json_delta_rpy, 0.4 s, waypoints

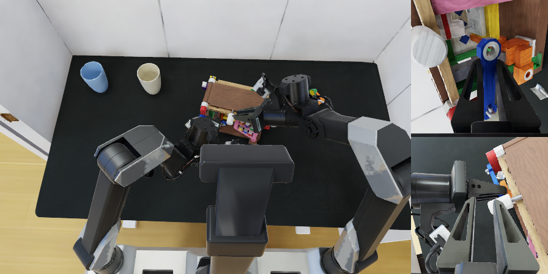R 358 -43 215, 26 82 -50, 79 -48 -38, 21. L 384 15 111, 77 -37 -52, -45 25 -85, 15. Camera -30 40 968, 39 1 -92, 1 -100 -1

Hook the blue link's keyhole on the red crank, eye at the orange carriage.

{"right": {"position": {"x": 0.3, "y": -0.9, "z": -0.8}, "rotation": {"roll": -0.1, "pitch": -0.1, "yaw": 0.0}}, "left": {"position": {"x": -1.3, "y": -0.3, "z": -8.0}, "rotation": {"roll": 9.2, "pitch": -1.9, "yaw": -0.6}, "grip": 0.00}}
